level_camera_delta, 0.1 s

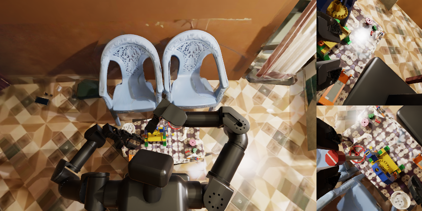R 35 971 378, 10 98 19, -81 -3 59, 32. L -154 1178 261, 69 71 -18, -61 43 -66, 36. Camera 1405, -1 90 43, 100 1 0

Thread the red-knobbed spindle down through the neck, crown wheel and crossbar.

R450470488495491501468 L500500500500500500501
